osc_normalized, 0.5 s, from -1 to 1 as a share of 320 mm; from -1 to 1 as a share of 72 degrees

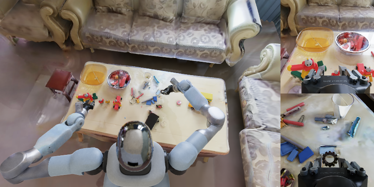R 645 -234 60, 32 42 -85, 80 -59 1, 41. L 471 347 218, 79 -7 -61, -9 -100 0, 38. Camera -114 -12 1373, 49 -1 -87, 0 -100 1

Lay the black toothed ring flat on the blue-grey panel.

[0.072, 0.097, -0.059, 0.000, 0.000, 0.000, 0.40, 0.000, 0.000, 0.000, 0.000, 0.000, 0.000, 0.25]
